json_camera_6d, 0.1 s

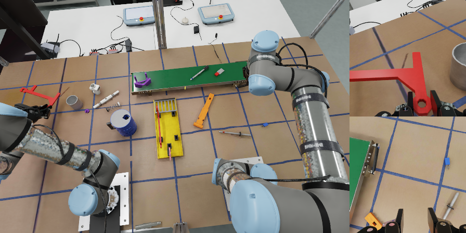R 364 -143 846, 25 32 92, 37 84 -39, 35. L -768 -59 1065, 18 -51 84, 95 31 -2, 26. Camera 1019, -2 -42 -91
{"right": {"position": [0.364, -0.143, 0.846], "rotation": [0.896, -0.433, -0.096, 0.366, 0.844, -0.391], "gripper": 0.035}, "left": {"position": [-0.768, -0.059, 1.065], "rotation": [0.253, -0.798, -0.546, 0.950, 0.312, -0.016], "gripper": 0.026}}

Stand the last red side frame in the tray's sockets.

{"right": {"position": [0.364, -0.143, 0.845], "rotation": [0.897, -0.432, -0.096, 0.365, 0.845, -0.392], "gripper": 0.034}, "left": {"position": [-0.707, -0.153, 1.000], "rotation": [0.584, -0.615, -0.529, 0.759, 0.646, 0.087], "gripper": 0.000}}
